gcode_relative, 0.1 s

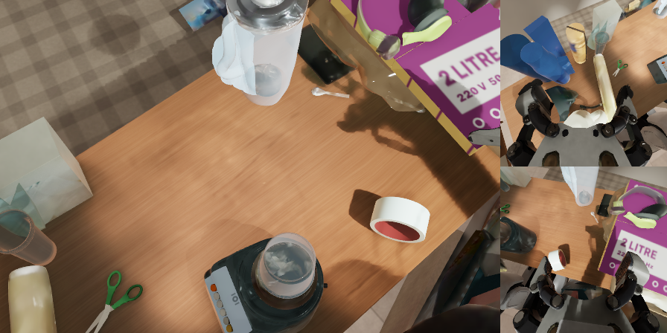R 355 -444 257, 73 33 -60, 40 -92 -2, 120. L 367 443 310, 78 -29 -56, -39 -92 -5, 120. Camera 205 45 847, 37 -21 -90, -50 -87 0

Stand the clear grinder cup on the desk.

T2 G91 G1 X11.8 Y-25.9 Z6.3 A1.8 B-1.2 C-3.6 S120.2
